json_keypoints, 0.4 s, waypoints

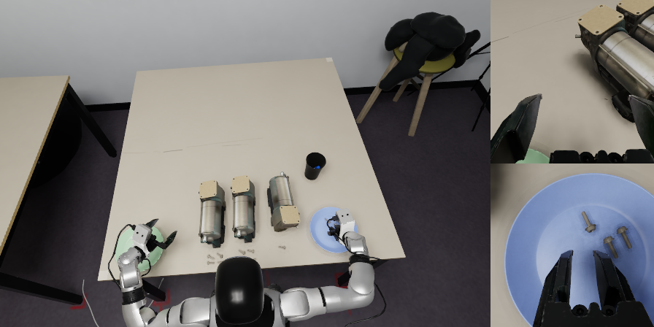R 276 -356 53, 60 13 -79, 19 -98 -2, 19. L 290 265 168, 76 -54 -35, -57 -82 2, 81. Camera -86 -8 1174, 52 -2 -85, -7 -100 -2
{"right": {"points": [204.8, -371.5, 147.8, 272.6, -337.0, 53.0, 279.9, -375.3, 52.3]}, "left": {"points": [198.7, 330.4, 209.7, 261.5, 223.8, 169.0, 319.4, 306.3, 167.3]}}

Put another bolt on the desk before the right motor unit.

{"right": {"points": [206.1, -383.3, 137.1, 282.5, -363.1, 44.7, 282.2, -402.0, 44.2]}, "left": {"points": [198.8, 330.4, 209.3, 261.3, 223.4, 168.9, 319.8, 306.7, 167.0]}}
